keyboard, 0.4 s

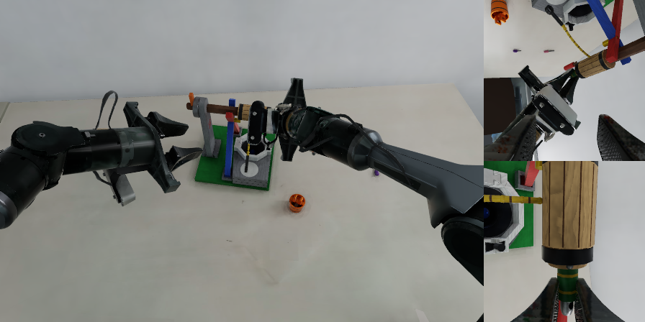R 89 532 482, -13 66 74, 10 -73 68, 14. L -94 434 336, 68 53 50, -50 -16 85, 48. Camera 714, 0 83 56, 100 0 0

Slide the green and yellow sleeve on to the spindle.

R> d1 x14
